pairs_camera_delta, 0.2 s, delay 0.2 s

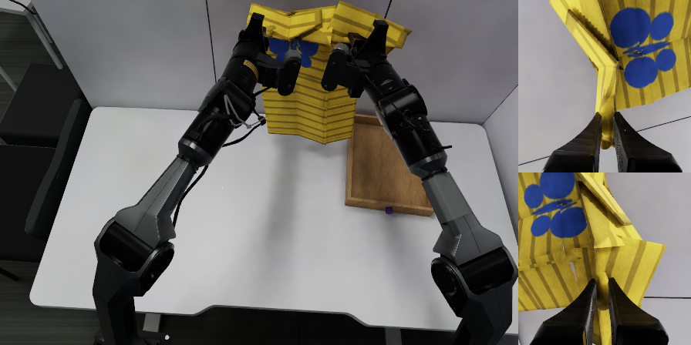R 180 -250 748, -17 -71 68, 16 -70 -69, 12. L 0 -262 740, 21 -72 66, -19 63 75, 12. Camera 960, 0 -49 -87

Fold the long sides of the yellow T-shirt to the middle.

R: position x=+0 y=-2 z=-5 rotation rx=+0.7 ry=-0.3 rz=-0.1 grip=-12 | L: position x=-2 y=-2 z=-8 rotation rx=+1.0 ry=+0.2 rz=-0.1 grip=-12
